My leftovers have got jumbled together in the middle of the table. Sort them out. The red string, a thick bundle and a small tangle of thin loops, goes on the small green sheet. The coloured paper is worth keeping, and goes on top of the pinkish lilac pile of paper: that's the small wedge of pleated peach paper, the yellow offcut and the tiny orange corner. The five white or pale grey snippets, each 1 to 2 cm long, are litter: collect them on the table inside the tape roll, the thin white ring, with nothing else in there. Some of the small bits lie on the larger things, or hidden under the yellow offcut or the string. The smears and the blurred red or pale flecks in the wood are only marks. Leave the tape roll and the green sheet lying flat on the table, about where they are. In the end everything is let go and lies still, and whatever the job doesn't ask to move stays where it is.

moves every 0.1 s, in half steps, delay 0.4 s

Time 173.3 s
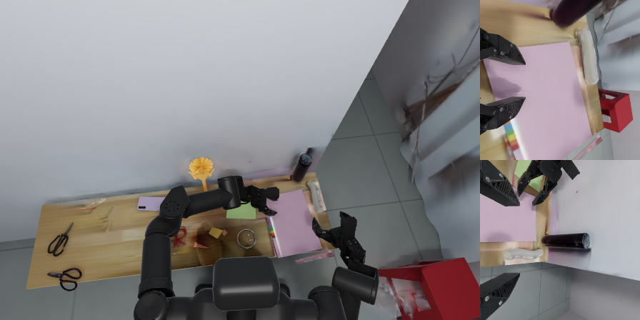C564 R586786329481557580598501522108e576775206 L539829347560580499496502400060e438737308

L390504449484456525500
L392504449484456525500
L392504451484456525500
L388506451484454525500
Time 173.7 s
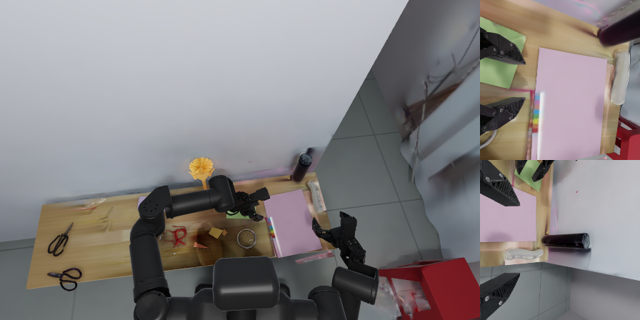C564 R586786329481557580598501522108e576775206 L518827339542590508530494405061e425734307

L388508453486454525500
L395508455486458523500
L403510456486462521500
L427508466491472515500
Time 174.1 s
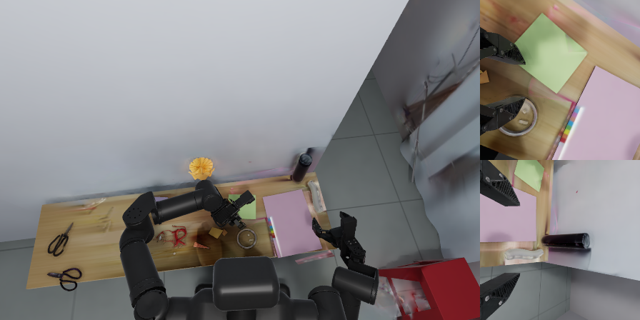C564 R586786329481557580598501522108e576775206 L497828330524597508558493419061e415737302

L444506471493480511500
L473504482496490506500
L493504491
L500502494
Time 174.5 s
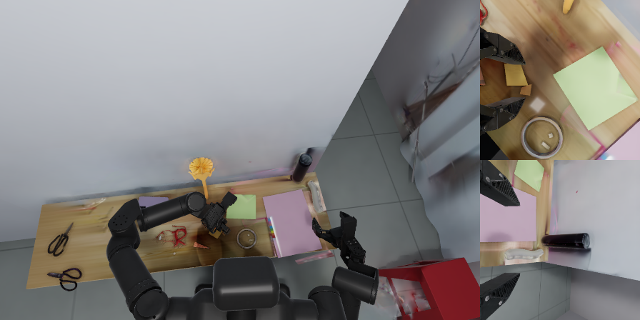C564 R586786329481557580598501522108e576775206 L473829321504600503583498444061e403737295

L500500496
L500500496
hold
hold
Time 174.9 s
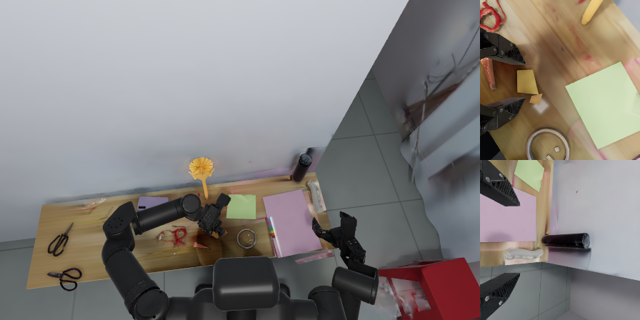C564 R586786329481557580598501522108e576775206 L468830319500600501587500450061e400737293

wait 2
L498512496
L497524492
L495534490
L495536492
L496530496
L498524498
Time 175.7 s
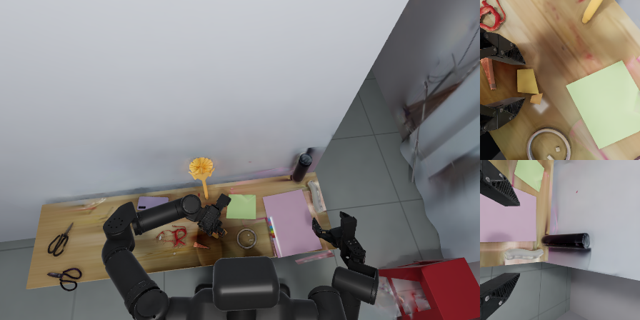C564 R586786329481557580598501522108e576775206 L468831318500600501586500450061e400737293

L500518500
L500512500
L500506500
L498504502
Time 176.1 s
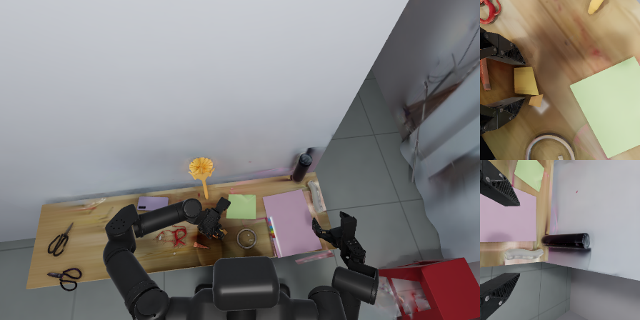C564 R586786329481557580598501522108e576775206 L467837317500600500586500450061e401740292

hold
hold
L500504500500500500479
L500504500500500500479
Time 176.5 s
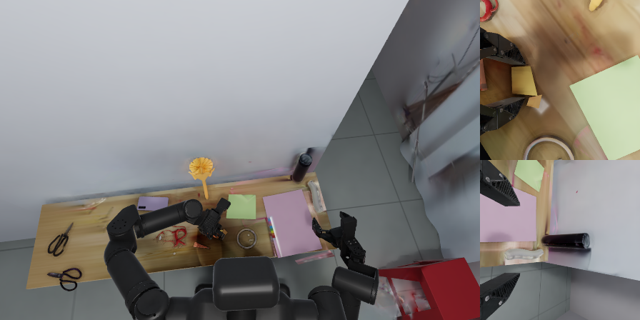C564 R586786329481557580598501522108e576775206 L468839317500600500586500450061e401740292

L500502500498500500484
L500502500498500500491
L500502500500500500491
L500502500500500500491
L500490500
